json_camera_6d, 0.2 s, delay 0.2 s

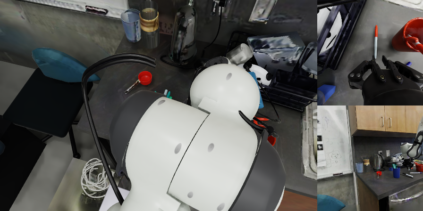R 302 45 896, 42 48 77, -4 86 -51, 34. Camera 836, -2 -50 -86
{"arm": {"position": [0.302, 0.045, 0.896], "rotation": [0.905, -0.181, -0.384, -0.044, 0.860, -0.508], "gripper": 0.034}}

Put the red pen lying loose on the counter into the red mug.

{"arm": {"position": [0.313, 0.047, 0.912], "rotation": [0.901, -0.171, -0.398, -0.059, 0.861, -0.504], "gripper": 0.033}}
